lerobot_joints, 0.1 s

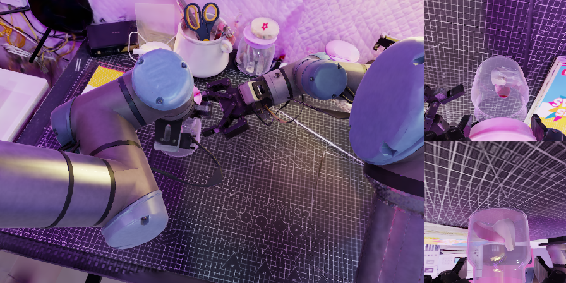R joints 98 -49 90 -91 -28 -134, 509 97 84, -43 84 -34, -89 -46 0, 87. L joints 36 -89 133 -150 -63 -57, 472 134 140, 52 6 -85, -12 99 0, 77. Camera 5 16 729, 57 4 -82, 20 -98 9
{"right_j1.pos": 98.4, "right_j2.pos": -48.7, "right_j3.pos": 90.5, "right_j4.pos": -90.6, "right_j5.pos": -27.7, "right_j6.pos": -134.0, "right_grip.pos": 100, "left_j1.pos": 35.8, "left_j2.pos": -89.2, "left_j3.pos": 133.0, "left_j4.pos": -150.0, "left_j5.pos": -62.6, "left_j6.pos": -56.6, "left_grip.pos": 88}

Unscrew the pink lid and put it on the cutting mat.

{"right_j1.pos": 98.2, "right_j2.pos": -47.6, "right_j3.pos": 88.5, "right_j4.pos": -83.2, "right_j5.pos": -25.5, "right_j6.pos": -139.6, "right_grip.pos": 100, "left_j1.pos": 33.0, "left_j2.pos": -94.3, "left_j3.pos": 135.9, "left_j4.pos": -145.1, "left_j5.pos": -64.0, "left_j6.pos": -60.3, "left_grip.pos": 70}
